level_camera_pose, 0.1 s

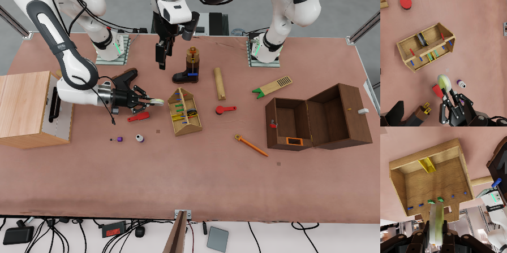R -183 714 369, 87 47 11, 0 -22 97, 21. L -92 519 436, -13 96 -26, -21 -28 -94, 87. Camera 936, 0 95 32, 100 0 0
R454678342587547511500478597021 L477630359487596474479472406087

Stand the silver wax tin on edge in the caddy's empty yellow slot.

R457689338582555516484494599000
